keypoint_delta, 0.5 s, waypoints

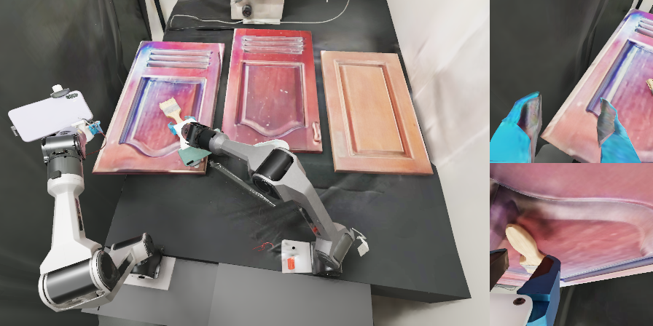R -246 824 623, -41 69 60, -83 0 -56, 45. L -483 675 494, -37 63 68, 88 -1 48, 58. Camera 883, -1 88 48, 100 1 0

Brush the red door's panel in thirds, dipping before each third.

R504518502500502497507502502 L500500500504500502496500498
